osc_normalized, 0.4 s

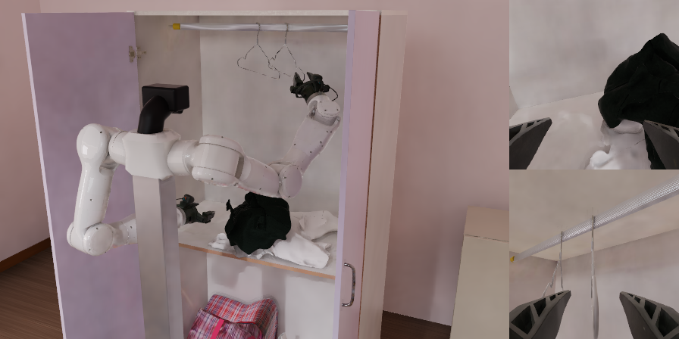R 673 -167 727, 62 60 50, 70 -72 0, 43. L 478 156 202, 99 -11 -12, -13 -98 -17, 78. Camera -1102 -877 944, 85 44 -29, 46 -89 0

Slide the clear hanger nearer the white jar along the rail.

[0.046, 0.038, 0.029, 0.012, 0.007, 0.038, 0.02, 0.000, 0.000, 0.000, 0.000, 0.000, 0.000, -1.00]
